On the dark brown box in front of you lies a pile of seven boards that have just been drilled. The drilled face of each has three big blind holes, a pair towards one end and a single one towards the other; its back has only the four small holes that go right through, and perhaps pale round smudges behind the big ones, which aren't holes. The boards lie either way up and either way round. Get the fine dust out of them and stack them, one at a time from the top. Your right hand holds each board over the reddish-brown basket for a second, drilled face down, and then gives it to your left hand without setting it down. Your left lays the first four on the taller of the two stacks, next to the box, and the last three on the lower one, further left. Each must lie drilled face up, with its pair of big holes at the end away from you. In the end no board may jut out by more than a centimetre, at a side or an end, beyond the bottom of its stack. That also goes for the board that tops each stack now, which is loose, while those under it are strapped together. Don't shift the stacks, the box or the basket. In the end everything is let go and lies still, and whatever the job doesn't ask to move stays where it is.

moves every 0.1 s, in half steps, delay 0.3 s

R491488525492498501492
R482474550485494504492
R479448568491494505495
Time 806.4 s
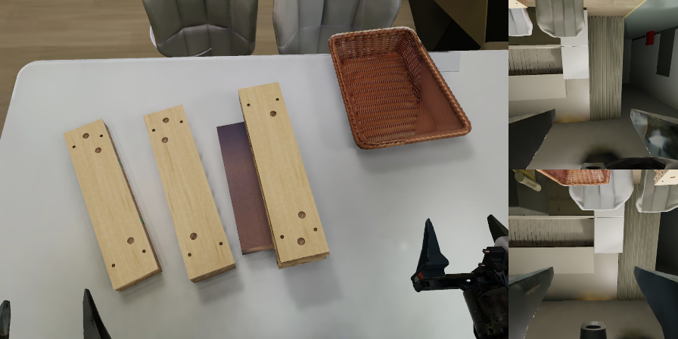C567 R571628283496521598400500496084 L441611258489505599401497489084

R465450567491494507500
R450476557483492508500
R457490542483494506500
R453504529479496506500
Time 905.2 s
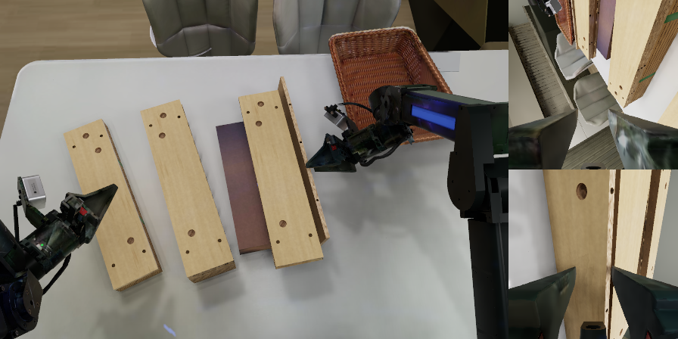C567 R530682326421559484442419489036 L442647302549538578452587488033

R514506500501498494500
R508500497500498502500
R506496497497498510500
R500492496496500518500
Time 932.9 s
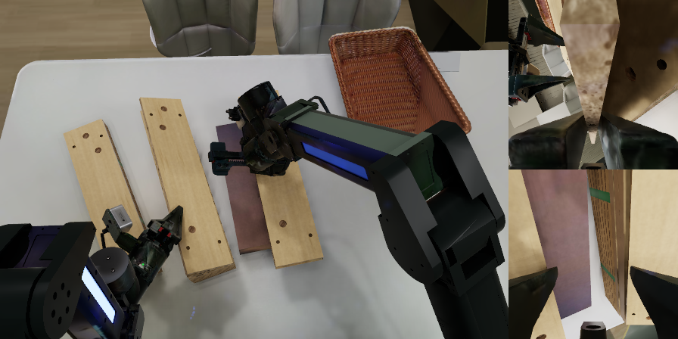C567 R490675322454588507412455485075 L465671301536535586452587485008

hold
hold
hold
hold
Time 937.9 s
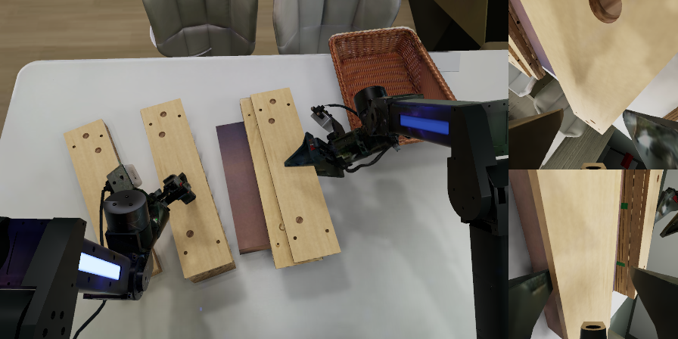C567 R521678323419557489443418490075 L459677316516558580422557474066

hold
R506480501500500502460 L483486492500502498500
R510458501500500502460 L467470484501502494500
R508458503500500502460 L456450481503504486500
R502468502502500502460 L450440479506504483500
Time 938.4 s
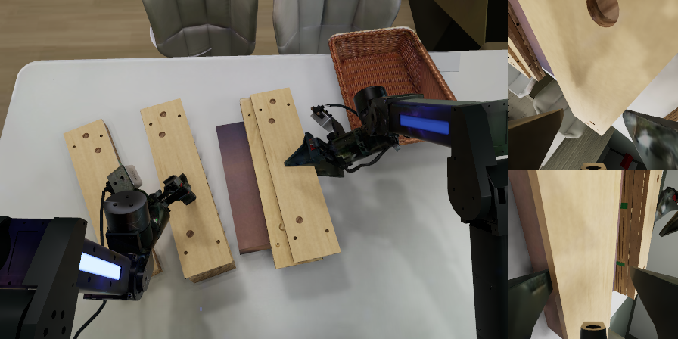C567 R521678323419557489443418490069 L460677316516558580423558474066

R498482498500498500469 L456436475507508477500
R496486498500498500486 L463434474505510472500
R498496498498500498492 L476452481504508480500
R498494496498500500492 L476454479504506480500
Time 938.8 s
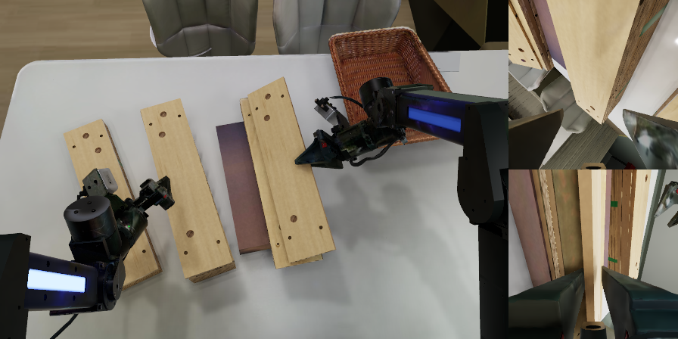C567 R521671324419557489444418490011 L453668311525555580428566477066

R496492496498500500492 L471446475505508476500
R496492496 L472452483504506480500
R498480498 L472450481504506478500
R498470498 L473446475503508474500
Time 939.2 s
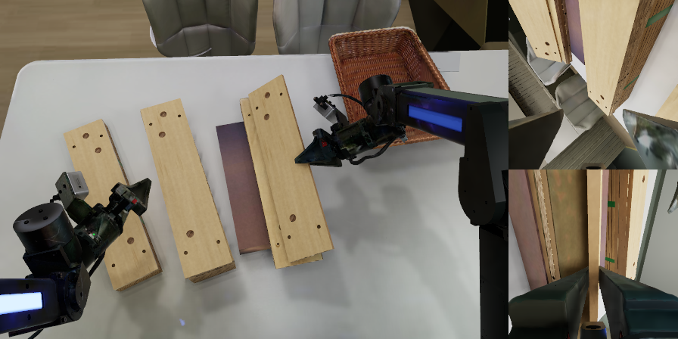C567 R521670324419558489443418489008 L448658307538548579438577483066

R498470500 L474452481504504480500
R511454507 L487476493503502490500
R525440513 L496494500
R531432515 L496498502
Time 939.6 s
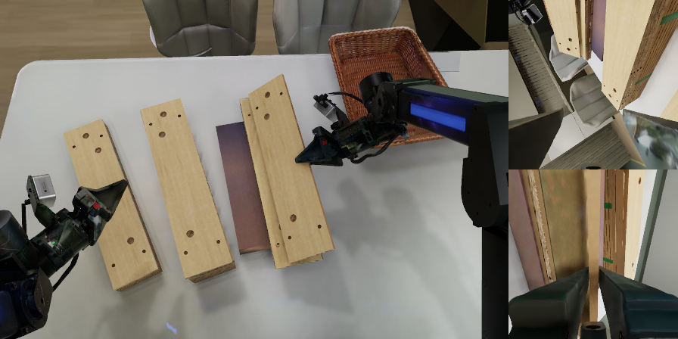C567 R521668323420558488443419490008 L443649302548540578450586487066

R540440524507508511492 L494498503
R551452532510518517492 L494498503
R546456535514520522492 L494498503
R548456543516520524492 L494498503
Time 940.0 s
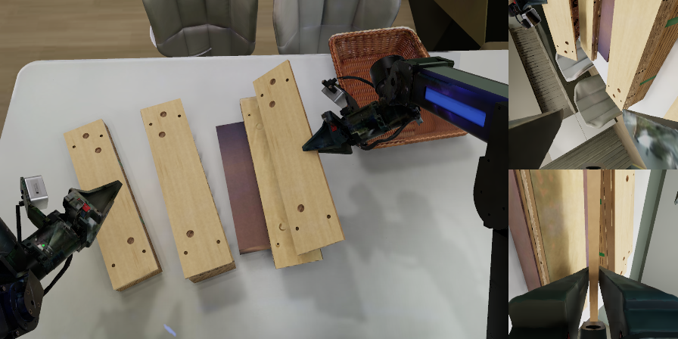C567 R526658326419558490442419490008 L443647302550538578453587488066

R547454545517520526492 L496498504
R551456546515520526492 L496498504
R555456548518522524492
R555454548518520524492
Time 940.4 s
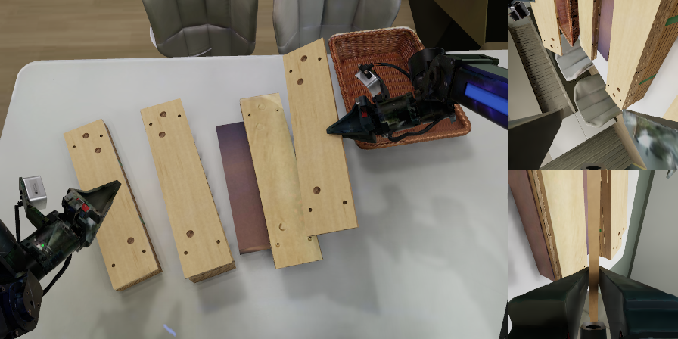C567 R536653332414552503448415492008 L443647302550538578452587488066

R553454548518520524492
R555454548517520526492
R555454548520520524492
R555452548520518524492
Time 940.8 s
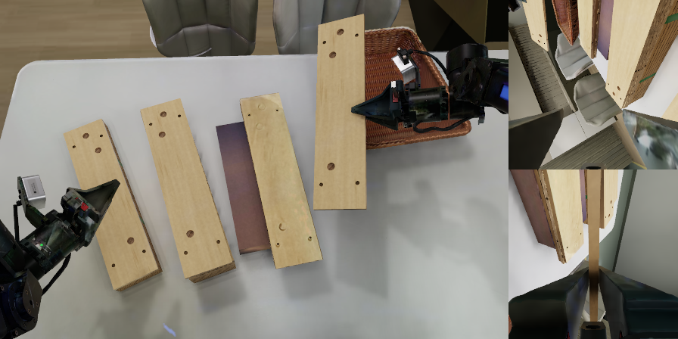C567 R547648340411542520456410492008 L442647302550538578452587488066

R557452548520518522492
R559450547520518522492
R560456545520518522492
R560456545524516519492
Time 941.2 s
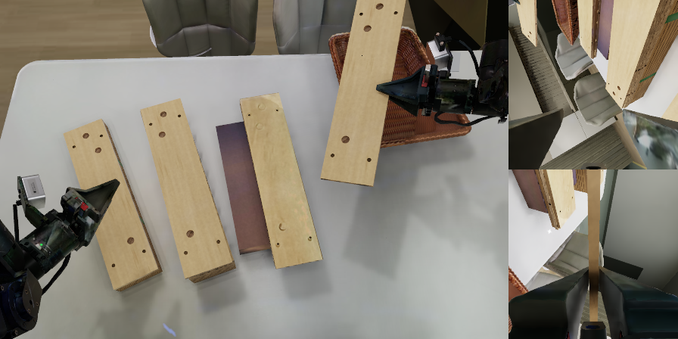C567 R558643349411529536465407490008 L442647302550538578452587488066

R560460545527512513492
R560462543527512509492
R537472526559502478492
R515482510590494449492
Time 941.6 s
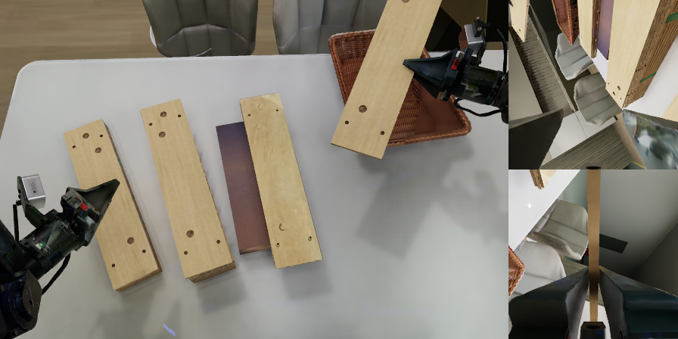C567 R569637358415515550474405484008 L442647302550538578452587488066

R500490502610488429492
R498492502617488426492
R500492502617488424492
R500492502619490424492
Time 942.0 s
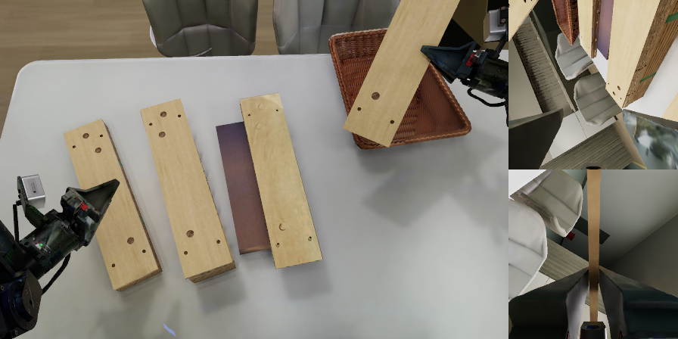C567 R575634362417509555461421453008 L442647302550538578452587488066

R500494500617490424492
R500492500617490424492
R502492500617490424492
R500490502617490424492
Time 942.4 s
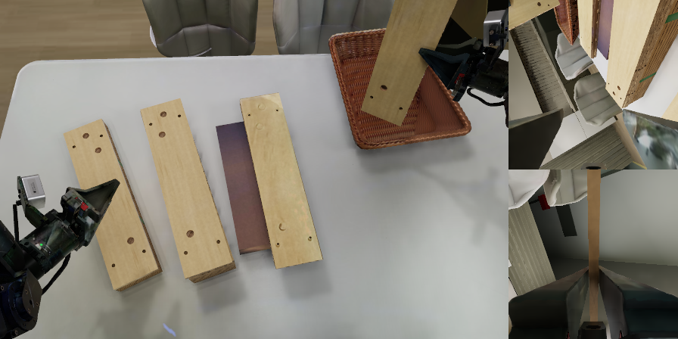C567 R575634362417509555445500416008 L442647302550538578452587488066

R500490500615490426492
R500492500615490426492
R516512516584492447492
R535532530552494465492
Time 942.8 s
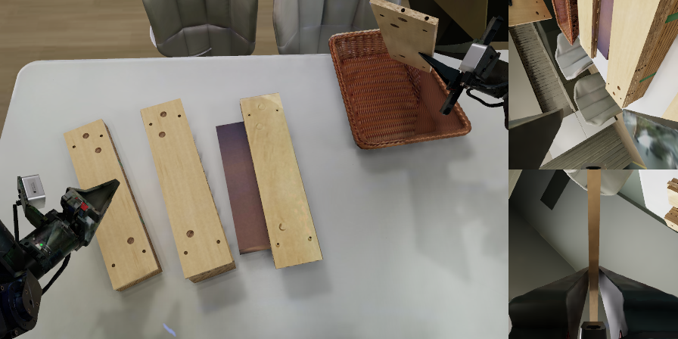C567 R575633362417509555463566434008 L442647302550538578452587488066

R543550533528498481492
R543556531520500486492
R545552533519498488492
R541546531519498488492
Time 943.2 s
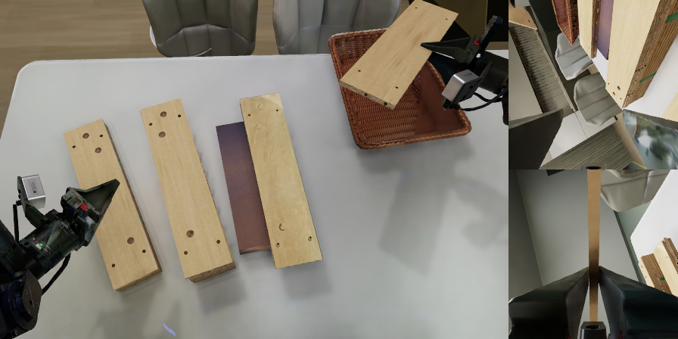C567 R577636366417508554491596472008 L442647302550538578452587488066

R522530516511498493492
R517526512509496495492
R519522514511496495492
R521526512509498495492
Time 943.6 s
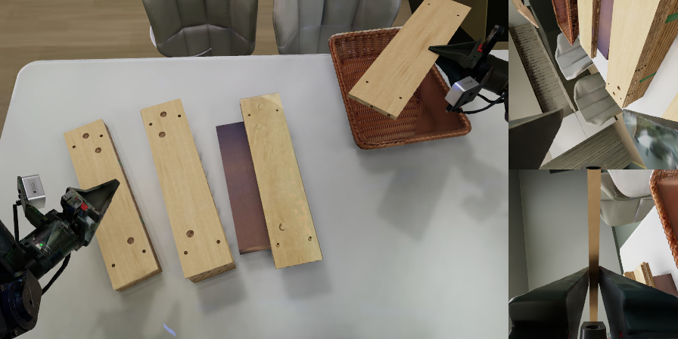C567 R585646372418508556499599483008 L442647302550538578452587488066

R519526508507500495492
R515518508506498497492
R511514507
R510516505502498498492
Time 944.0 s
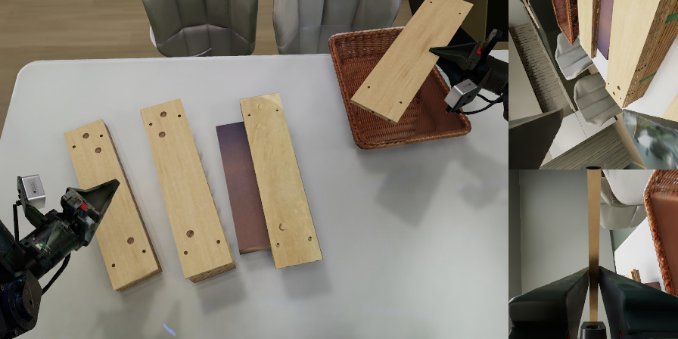C567 R588650375417508556502599489008 L442647302550538578452587488066

R510514503502498498492
R512514503504500498492
R512514501
R508510501
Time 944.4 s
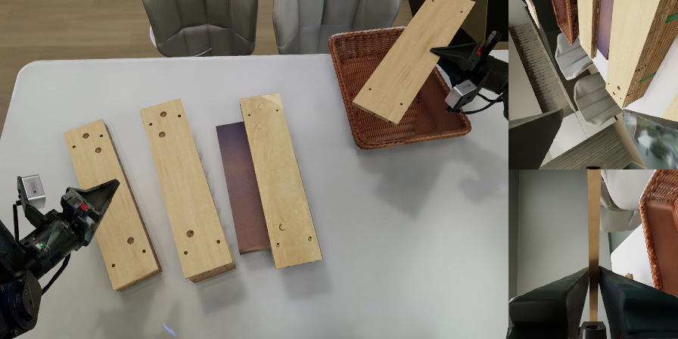C567 R590652377417508556505600493008 L442647302550538578452587488066

R504504498
hold
hold
hold
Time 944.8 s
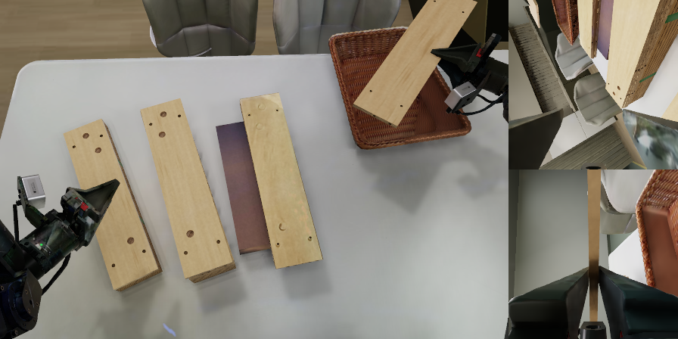C567 R592653377418508556506600495008 L442647302550538578452587488066

hold
hold
hold
hold
hold
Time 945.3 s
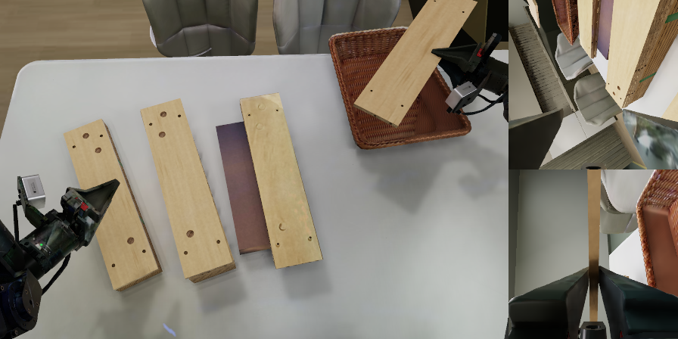C567 R592653377417508556506600495008 L442647302550538578452587488066

hold
hold
hold
hold
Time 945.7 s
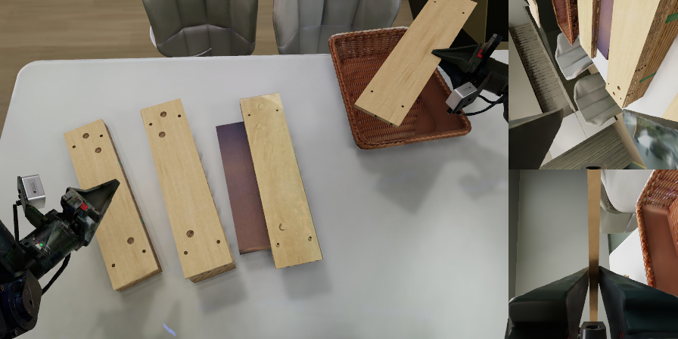C567 R592654377417507556505600494008 L442647302550538578452587488066

hold
hold
hold
hold
hold
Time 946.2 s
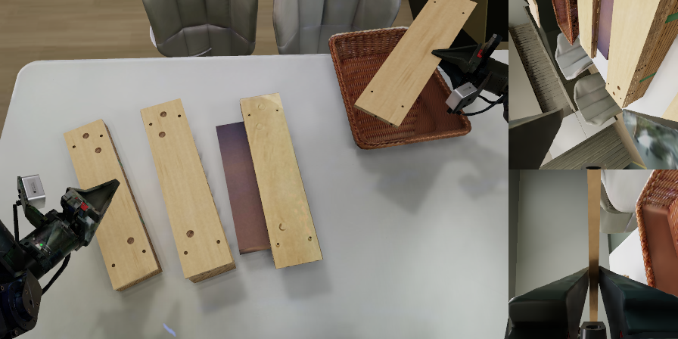C567 R592654377417507556505600494008 L442647302550538578452587488066

hold
hold
hold
hold
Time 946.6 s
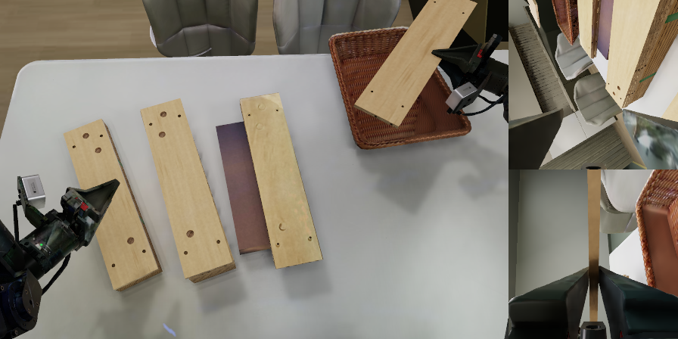C567 R592654377417507556505600494008 L442647302550538578452587488066

hold
R477486485494500503492 L500500498500500500468
R457470469489500507492 L500500500500500500468
R445452468489500507492 L500500500500500500480
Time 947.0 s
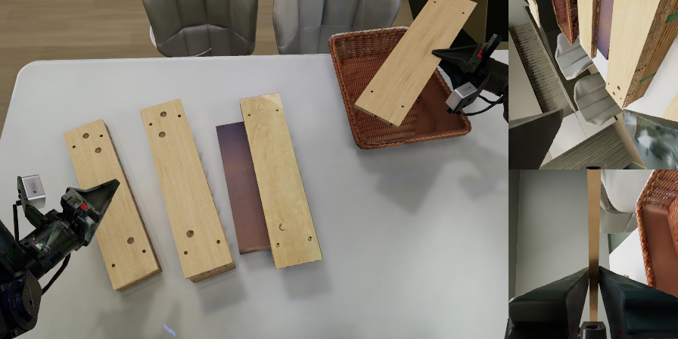C567 R592654377417507556505600494008 L442647302550538578452587488066

R443438472493502505492
R447446470489504507492
R449454470487504509492
R449452470487504509492
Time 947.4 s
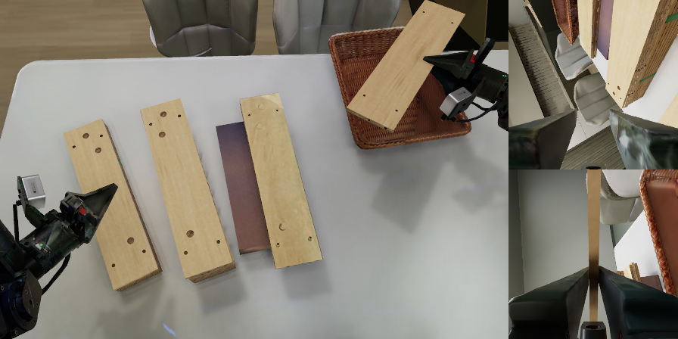C567 R583649370416508554500599485008 L442647302550538578452587488035

R447450468487506509492
R449450470487506509492
R449450470487506509492
R449452470487504509492
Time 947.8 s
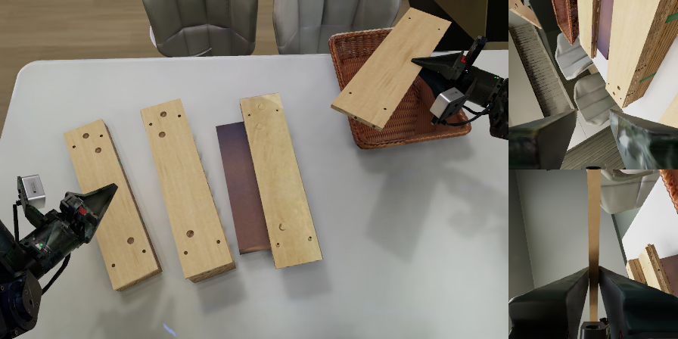C567 R574643363416508554494597476008 L442647302550538578452587488035

R449452470487504509492
R469466485454508531492
R490480499422512552492
R505492507398514565492
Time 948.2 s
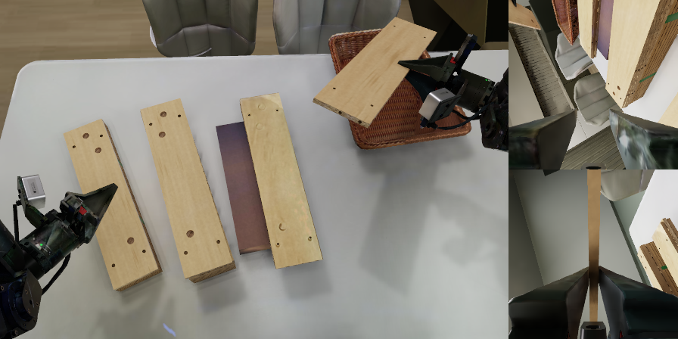C567 R562635355416509553487593465008 L442647302550538578452587488035

R505492509392514569492
R503490506392514571492
R503490506392514571492
R503490508392514569492
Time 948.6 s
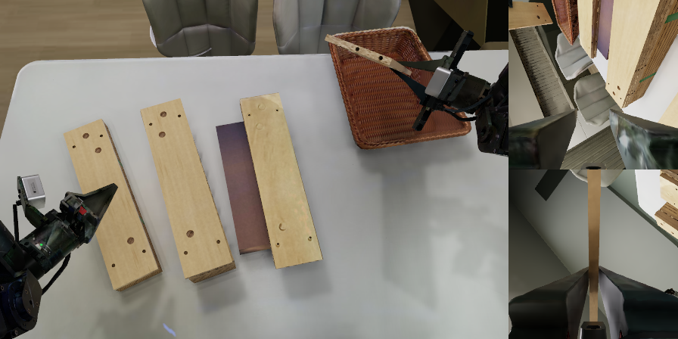C567 R561633354416508553458551425008 L442647302550538578452587488035

R503490508394512569492
R503488508394514569492
R503488508394514569492
R503490506394514569492
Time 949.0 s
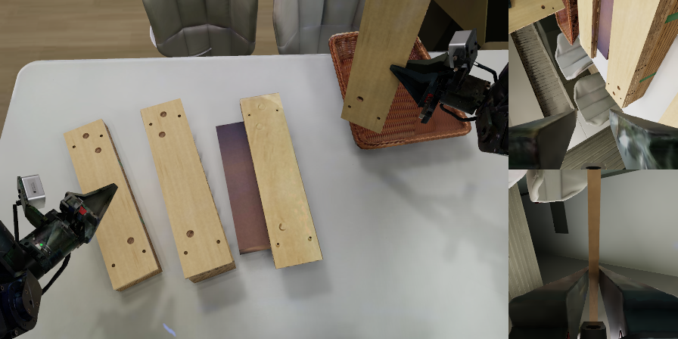C567 R561634354416509553447481418008 L442647302550538578452587488035

R503488508396514569492
R481496494431510547492
R454504479463508526492
R435504469487504513492
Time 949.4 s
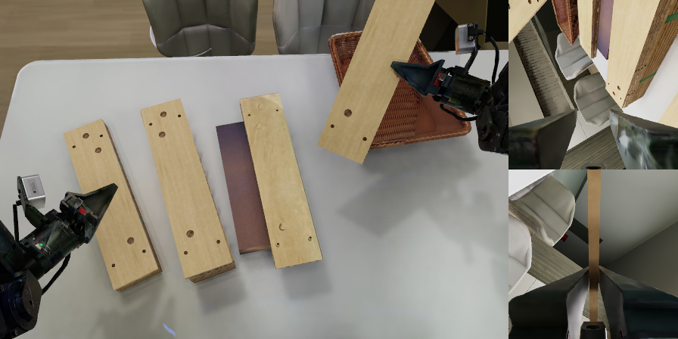C567 R561634354415508553466415459008 L442647302550538578452587488035

R452490483
R459488486502506502492 L520502504501504492500
R454494481500508504492 L537504510500510486500
R441500473495506506492 L551504516500514480500
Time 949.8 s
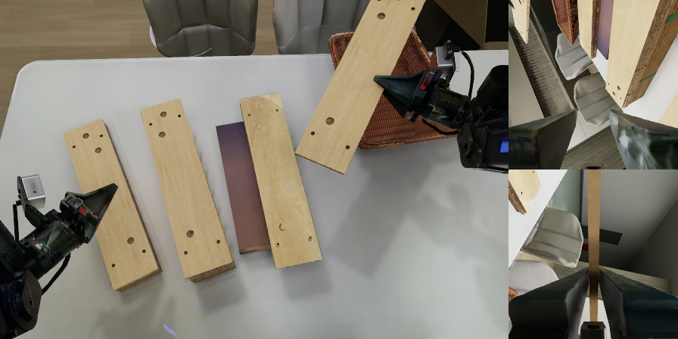C567 R550638348415508551484402489008 L442647302550538578452587488035

R454494483 L539498512502512484500
R459492486502506502492 L537498512504510482500
R454494483500508504492 L543498515504510480500
R441500473497508508492 L553500516502514478500
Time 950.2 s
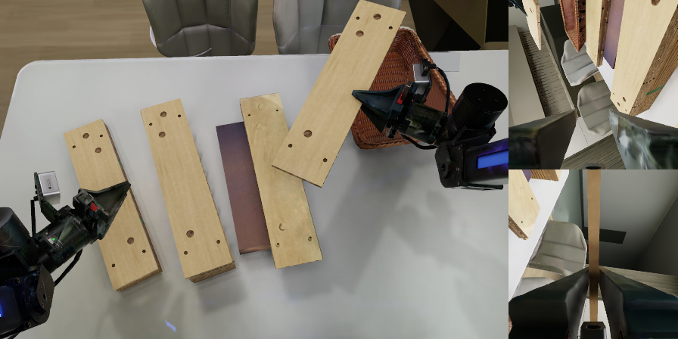C567 R542641343415509552487401497008 L448649304556534575458590490035

R454494481502504504492 L539496512502512484500
R460492484506496505492 L537496512502510484500
R454500481506488505492 L541500512502512482500
R441506471505482507492 L551502514502514478500
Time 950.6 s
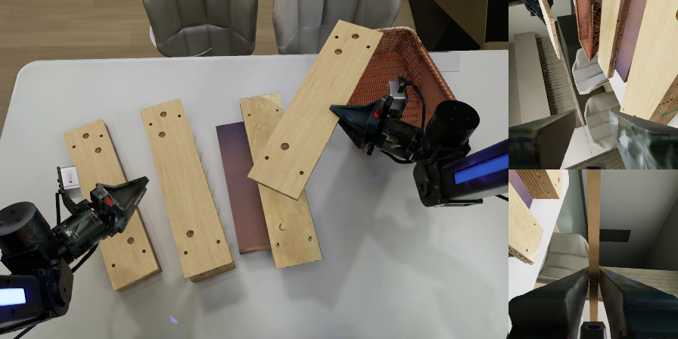C567 R532643337415510552491400505008 L455649306564527572468594494035

R450500475506484505492 L537498508502512484500
R452496475510482503492 L537496510502510484500
R450498477512482503492 L541498512502512482500
R435506467512476505492 L553502514500514478500
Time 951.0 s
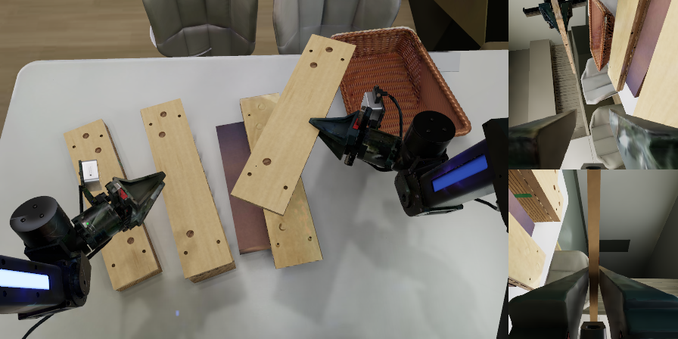C567 R523646331410508544495400507008 L463650308571519568477597496035

R451500473510480503492 L537500508500512484500
R454498475512482503492 L535498508500510484500
R448502476512482505492 L539500510502512480500
R435510467512476505492 L551504512500514478500
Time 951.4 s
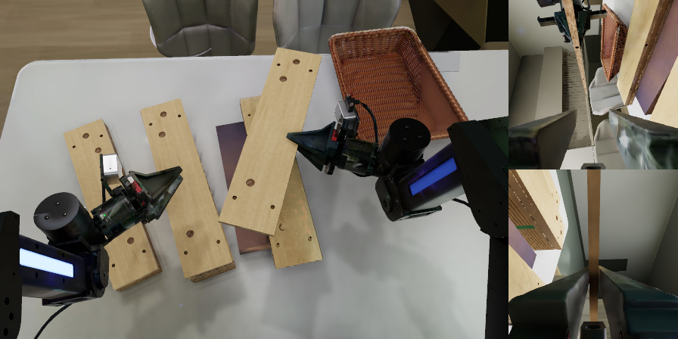C567 R513649325405505530497400507008 L470651311577511563488599498035

R451502471510482503492 L540500504500512484500
R479492490510494503492 L539496514499506492500
R497488508510504501492 L540498524
R503490510510504501492 L543500527
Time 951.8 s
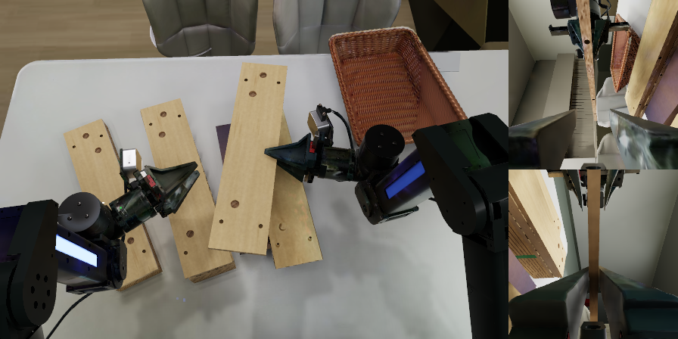C567 R503652319401502516499400506008 L477652313582502558498600499035

R501490510510504501492 L529506513
R501490510510504501492 L519506512
R499490508510504501492 L517506514
R499492508508504501492 L523504515
